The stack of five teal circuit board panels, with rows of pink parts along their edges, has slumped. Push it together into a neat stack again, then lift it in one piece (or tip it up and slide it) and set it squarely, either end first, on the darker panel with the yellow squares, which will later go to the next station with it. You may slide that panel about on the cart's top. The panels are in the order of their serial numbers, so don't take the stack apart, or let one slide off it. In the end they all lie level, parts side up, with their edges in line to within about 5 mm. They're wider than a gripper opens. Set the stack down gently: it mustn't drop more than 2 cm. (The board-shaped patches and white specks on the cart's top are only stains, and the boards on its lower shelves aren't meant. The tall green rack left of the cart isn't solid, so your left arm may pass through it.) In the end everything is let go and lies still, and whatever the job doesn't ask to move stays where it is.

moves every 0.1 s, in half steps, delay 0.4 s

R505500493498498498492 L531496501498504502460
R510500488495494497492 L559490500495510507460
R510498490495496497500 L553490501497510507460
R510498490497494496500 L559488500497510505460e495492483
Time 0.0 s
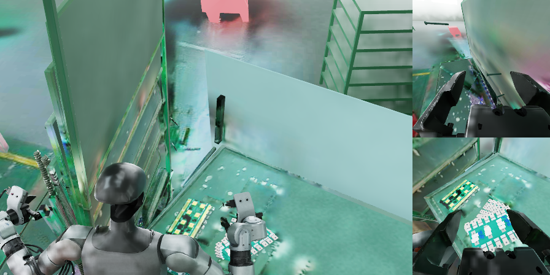C541 R524798502476559577596505526082e522793438 L372804523558528576581492441082e379801456

R512498488495494495500 L569490500495510505464e493492483
R514500485495494495500e511470472 L585486497493514507480
R514498485495492495500e511466470 L589484498495516507500
R512498486495492497500 L589490496493514507500
R514496489497492496500 L587492497493514507500
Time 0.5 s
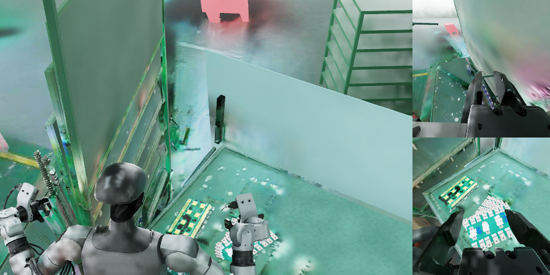C541 R526799499476563574596504528074e523791436 L383804523561535571578493437002e379801454

R514500487495492495500 L586494495493514507500
R516500485495492495500 L586496493493514507500
R516500485495494493500 L584498491491514508500
R518502485495494493500e504470479 L583502489489514508500
R516504487495494493500e504468479 L583506487489514508500
